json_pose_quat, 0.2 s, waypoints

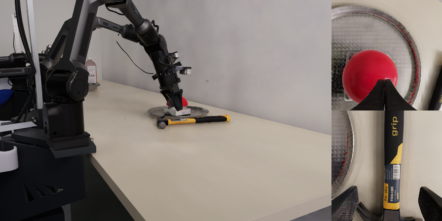R 389 -149 71, 32 -7 -95, -20 -98 0, 70. L 477 17 122, 47 -22 -86, 24 -90 36, 0. Camera -111 -1047 240, 45 88 -18, 89 -46 0
{"right": {"position": [0.389, -0.149, 0.071], "rotation": [0.017, 0.981, -0.101, 0.164], "gripper": 0.070}, "left": {"position": [0.477, 0.017, 0.122], "rotation": [0.154, 0.950, 0.161, 0.220], "gripper": 0.000}}

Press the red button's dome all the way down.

{"right": {"position": [0.388, -0.154, 0.069], "rotation": [0.020, 0.981, -0.108, 0.162]}, "left": {"position": [0.479, 0.024, 0.120], "rotation": [0.146, 0.951, 0.168, 0.214]}}
